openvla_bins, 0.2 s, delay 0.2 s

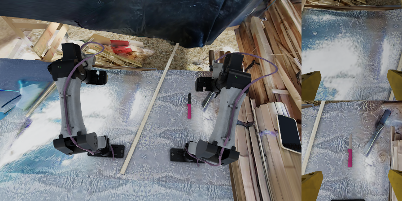R 278 -64 735, 0 0 100, 100 7 0, 94. L -275 -105 741, 1 -2 100, 100 4 -1, 94. Camera 918, 2 -46 -89

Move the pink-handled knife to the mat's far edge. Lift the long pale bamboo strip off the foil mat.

127 132 140 122 129 129 238 147 127 140 121 128 133 240
